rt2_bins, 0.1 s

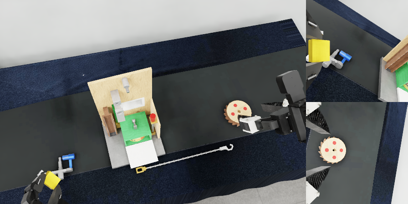R 485 -379 86, 51 10 -85, 19 -98 0, 83. L 411 279 69, 79 -14 -60, -57 -51 -64, 44. Camera 151 24 1007, 43 -10 -90, -22 -97 0

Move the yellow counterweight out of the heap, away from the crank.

0 128 128 128 128 128 128 0 127 138 129 155 129 107 255
